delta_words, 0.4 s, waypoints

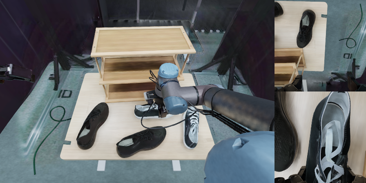R 120 690 404, -1 100 2, -20 -2 98, 75. L -364 322 297, 1 86 50, -100 2 -1, 88. Camera 761, 0 79 61, 100 0 0

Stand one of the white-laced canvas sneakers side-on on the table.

R right 18 down 33 away 10 tipnear 1 cw 12 close 40 L right 0
